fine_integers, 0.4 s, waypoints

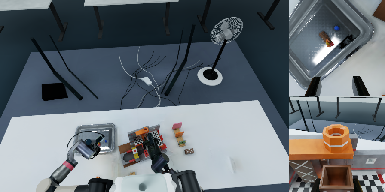R 385 -57 180, 90 24 -37, 26 -97 -1, 36. L 346 344 169, 35 0 -94, -66 -71 -25, 46. Camera -96 -14 1426, 57 -3 -82, -8 -100 -2
38476,-5703,17952,-24599,-3145,-16626,3581,34592,34420,16866,-27391,11298,-4899,4551

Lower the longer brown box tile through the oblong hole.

38788,-5612,17759,-24629,-3260,-16630,0,34580,34428,16883,-27387,11305,-4894,4612
